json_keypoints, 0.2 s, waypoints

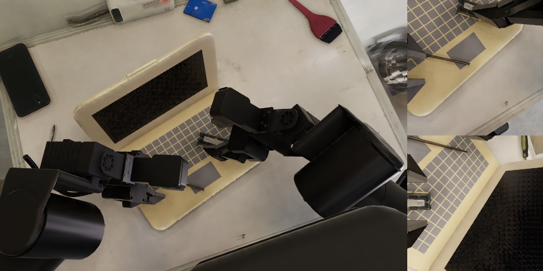R 339 -36 68, 37 53 -76, 82 -57 0, 48. L 280 98 71, -15 -36 -92, -92 40 -1, 26. Camera 166 43 756, 25 -8 -96, -30 -95 0
{"right": {"points": [295.3, -99.9, 159.6, 311.4, -16.7, 68.2, 367.3, -55.0, 68.3]}, "left": {"points": [297.5, 141.1, 181.4, 258.7, 107.0, 70.7, 300.8, 88.8, 71.1]}}

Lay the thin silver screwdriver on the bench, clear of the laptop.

{"right": {"points": [295.1, -98.8, 159.4, 310.5, -15.7, 67.7, 366.6, -53.9, 67.6]}, "left": {"points": [306.2, 107.9, 181.3, 264.8, 83.8, 69.0, 302.8, 59.8, 69.2]}}
